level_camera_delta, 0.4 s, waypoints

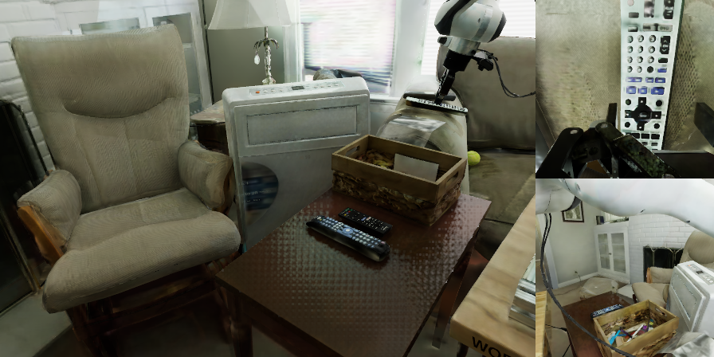R 580 378 1251, -22 97 13, -41 3 -91, 70. Camera 541, -3 46 89, 100 6 0

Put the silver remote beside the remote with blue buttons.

R502519509502500500501
